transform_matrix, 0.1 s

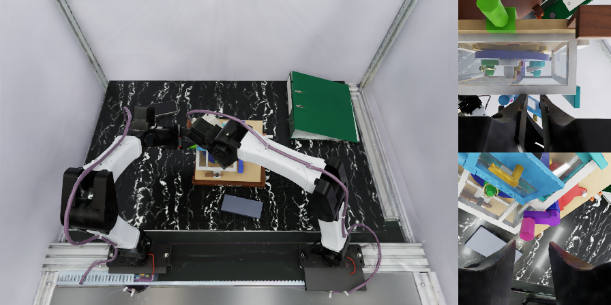R 271 5 200, 57 -3 -82, 51 -77 38, 40. L 345 125 181, 37 -73 -58, 82 -3 57, 16. Camera -178 10 968, 51 1 -86, 0 -100 -1
right matrix: 0.644 0.510 0.571 0.271 0.636 -0.771 -0.028 0.005 0.426 0.381 -0.821 0.200; gripper: 0.040
left matrix: 0.432 0.822 0.372 0.345 0.685 -0.030 -0.728 0.125 -0.587 0.569 -0.576 0.181; gripper: 0.016

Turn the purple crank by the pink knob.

right matrix: 0.638 0.515 0.572 0.268 0.642 -0.767 -0.025 0.008 0.426 0.383 -0.820 0.197
left matrix: 0.433 0.821 0.372 0.345 0.685 -0.031 -0.728 0.125 -0.586 0.570 -0.576 0.181
